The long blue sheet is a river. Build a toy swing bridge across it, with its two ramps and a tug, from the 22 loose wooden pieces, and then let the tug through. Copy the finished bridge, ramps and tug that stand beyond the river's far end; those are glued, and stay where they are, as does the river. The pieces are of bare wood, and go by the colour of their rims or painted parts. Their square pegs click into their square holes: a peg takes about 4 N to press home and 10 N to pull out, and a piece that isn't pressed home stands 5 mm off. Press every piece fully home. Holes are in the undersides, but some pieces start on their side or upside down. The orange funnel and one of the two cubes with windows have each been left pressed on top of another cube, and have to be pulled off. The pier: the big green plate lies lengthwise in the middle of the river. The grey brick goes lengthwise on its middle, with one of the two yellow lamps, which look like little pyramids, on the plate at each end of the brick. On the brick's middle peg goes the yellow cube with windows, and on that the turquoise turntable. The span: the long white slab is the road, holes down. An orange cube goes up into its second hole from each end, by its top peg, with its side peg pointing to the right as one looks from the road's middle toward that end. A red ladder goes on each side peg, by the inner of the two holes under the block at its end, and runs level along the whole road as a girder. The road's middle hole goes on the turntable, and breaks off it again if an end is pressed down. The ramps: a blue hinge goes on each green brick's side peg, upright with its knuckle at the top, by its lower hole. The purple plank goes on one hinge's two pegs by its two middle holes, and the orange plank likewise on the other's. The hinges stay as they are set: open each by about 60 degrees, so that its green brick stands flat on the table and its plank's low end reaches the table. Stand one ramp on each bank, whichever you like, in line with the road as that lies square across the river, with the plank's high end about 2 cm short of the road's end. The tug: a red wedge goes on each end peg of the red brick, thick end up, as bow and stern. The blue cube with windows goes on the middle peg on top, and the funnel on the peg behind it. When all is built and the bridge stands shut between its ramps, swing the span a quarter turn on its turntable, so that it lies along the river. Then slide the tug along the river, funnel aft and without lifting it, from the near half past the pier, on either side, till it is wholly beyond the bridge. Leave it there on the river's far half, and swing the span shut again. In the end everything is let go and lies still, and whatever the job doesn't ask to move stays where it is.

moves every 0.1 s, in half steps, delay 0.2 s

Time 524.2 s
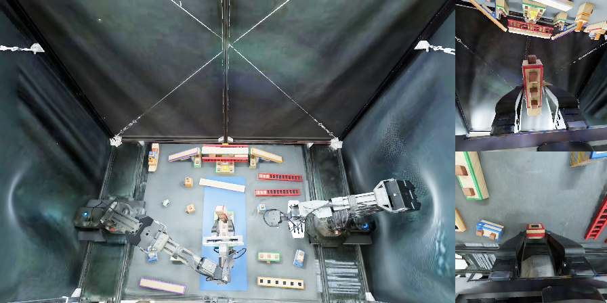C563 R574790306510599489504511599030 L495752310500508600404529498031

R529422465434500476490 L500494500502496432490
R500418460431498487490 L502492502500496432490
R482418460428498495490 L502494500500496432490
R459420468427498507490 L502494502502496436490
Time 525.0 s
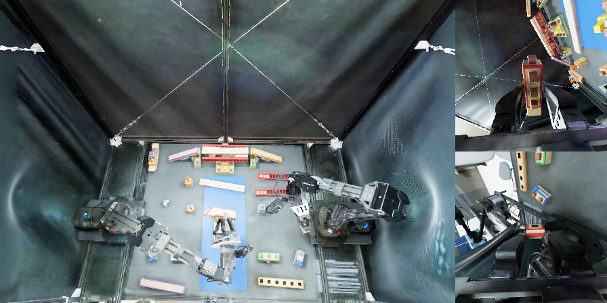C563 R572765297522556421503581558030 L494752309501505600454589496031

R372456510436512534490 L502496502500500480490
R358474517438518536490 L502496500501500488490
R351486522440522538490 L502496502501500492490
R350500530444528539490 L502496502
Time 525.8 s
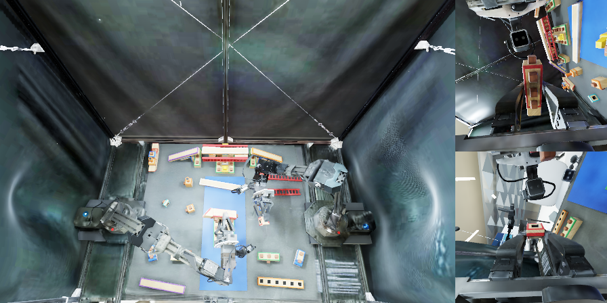C563 R529763304490499401475597502030 L494752309501504600464593496031

R425474505491506513490
R446468499497500510490
R460470496497500508490
R478476496499498508490
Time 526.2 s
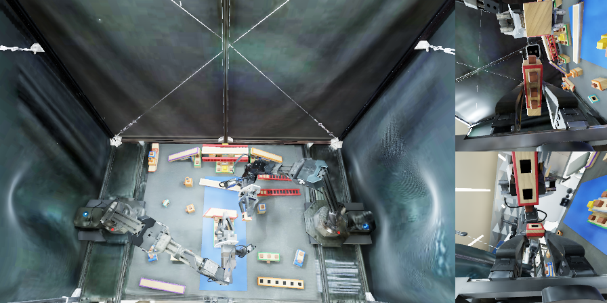C563 R516763307483491402470595496030 L494752309501504600465594496031

R488480495499498508490
R494482495499498506490
R496482496499498506490
R496482496499498506490
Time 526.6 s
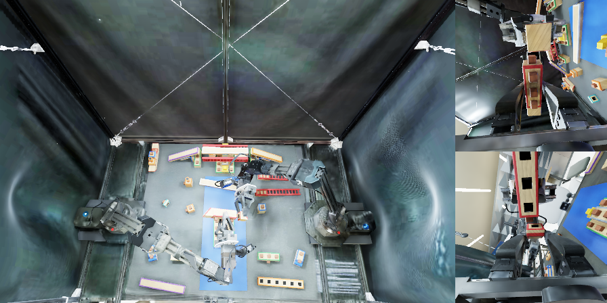C563 R513762307483490402469595496030 L494752309501504600465594496031

R496482496499498506490
R498486496
R500488496
R500490498
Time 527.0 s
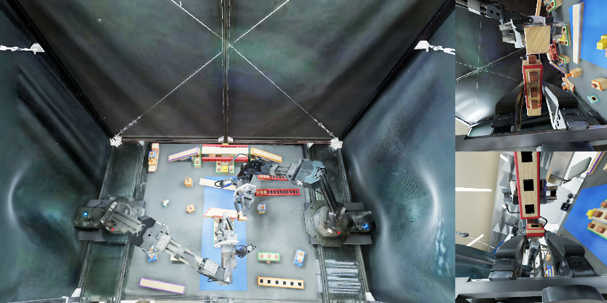C563 R513761307483490402468595495030 L494752309501504600465594496031

R500492500
hold
hold
hold
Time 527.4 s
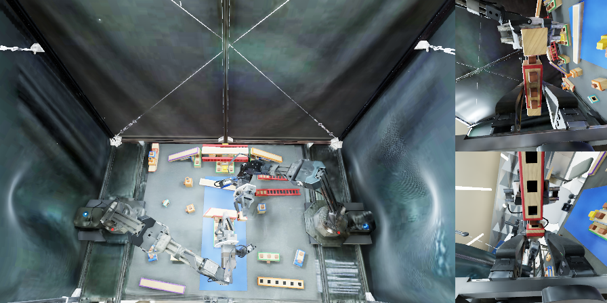C563 R513760306484490402467594495030 L494752309501504600465594496031

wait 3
R502498498
R504498498498498500490
hold
R500498500500498502490
R496498502
R494496503502500504490
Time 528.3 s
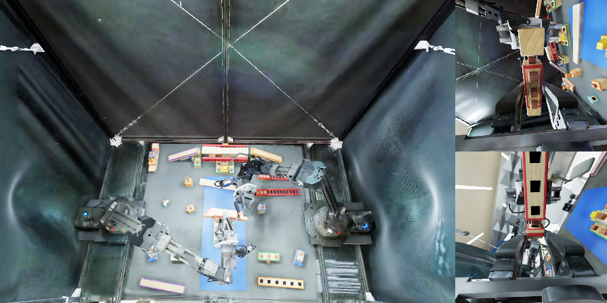C563 R513759306485489402466594495030 L494752309501504600465594496031

R494498503
R494498503504500502490
R494496503
R493496505502500504490
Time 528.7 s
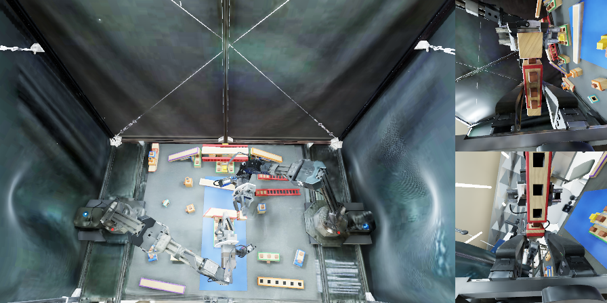C563 R512758307485490402464593496030 L494752309501504600465594496031

R494496503
R494496503
R488494503498504502490 L504502502
R482490504498506504490 L506504501
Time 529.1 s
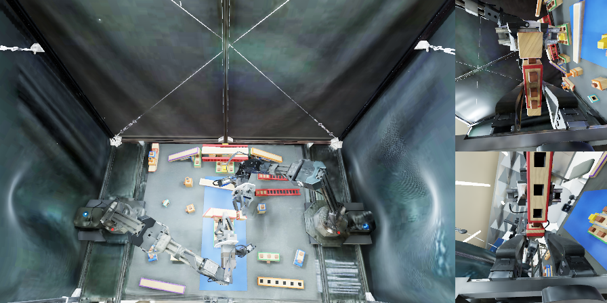C563 R512758307486491401464593497030 L494752309500504600465594496031

R473486505496508504490 L506504501
R465482507494512503490 L508506501500502502490
R459480508491514505490 L512510501
R453476510491516507490 L516510502498506502490
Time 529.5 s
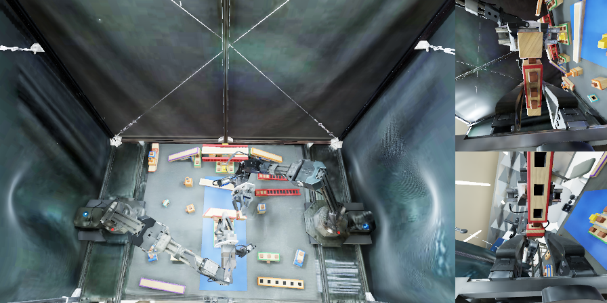C563 R512758307487491401465593496030 L493751309499504600466594496031

R447474509489518507490 L520514502498508504490
R441470510489520509490 L524516502498510502490
R439466510489522511490 L526516502500510502490
R500500500500500500490 L500500500500500500490
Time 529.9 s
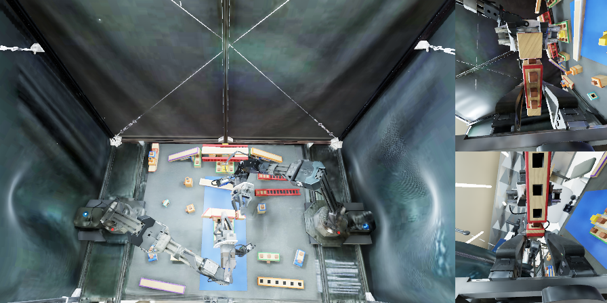C563 R510757307486489402466594495030 L493751309498505600466594495031

R500500500 L500500500
R508506499 L492498499
R506506499 L492496499
R506506499 L492498499
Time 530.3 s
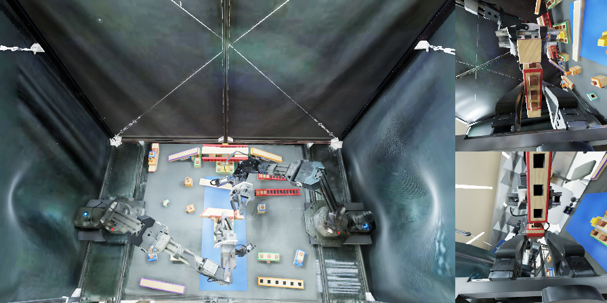C563 R509756307486489402466594495030 L493751309499505600466594495031

R504506498 L492496499
R504506498 L492494499
R504506498 L492496499
R504506500 L492496499
R504504500 L494494497
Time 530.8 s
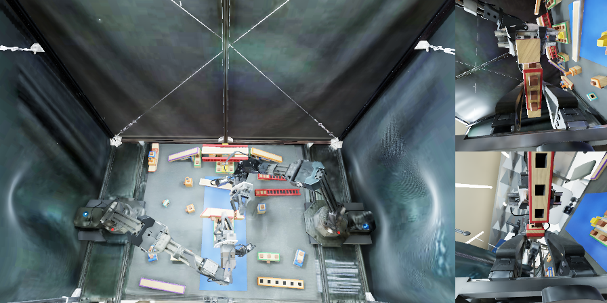C563 R510756307486489402465594495030 L493751309499505600466594495031

L496496498
L498496498
hold
hold
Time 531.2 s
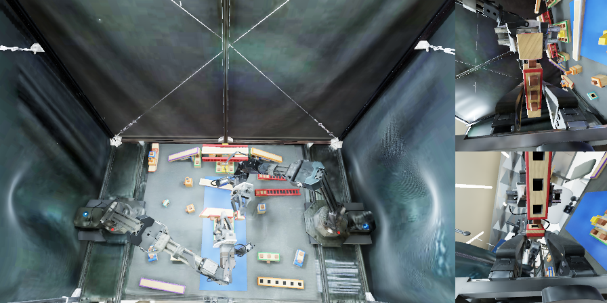C563 R510757307486489402466594495030 L492750309498505600466594495031

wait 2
R508504499
R516506500
R516510500498500500490
R512512501494500499490
R500508504
R491502505
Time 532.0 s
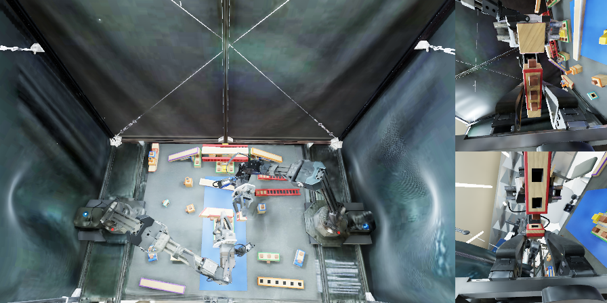C563 R513758306487489402465593494030 L492750309498505600466594495031

R485500505
R480498504
R484500502
R490502501
